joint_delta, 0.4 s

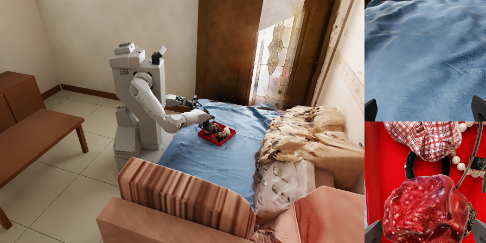R joints -73 -49 99 105 -78 -54 -5, 532 -90 53, 16 27 -95, 84 -54 -1, 87. L joints -31 4 2 -127 3 25 0, 445 244 73, 94 0 -34, -1 -100 -2, 89. Torso joints -625. Base. Camera 546 -1788 1302, -11 82 -56, 99 14 0

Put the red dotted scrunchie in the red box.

R406477553542427499487501 B500500500
